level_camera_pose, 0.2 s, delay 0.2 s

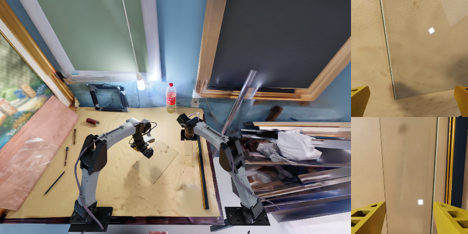R 92 814 539, 2 95 30, 100 -2 -1, 52. L -203 826 431, 9 97 -21, 80 -20 -57, 94. Camera 888, 0 74 67, 100 0 0
R523704385502595530600498499052 L449706358509597479580480443094

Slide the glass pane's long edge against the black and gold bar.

R523703385502595530600498499047 L451707358511597479579479442094
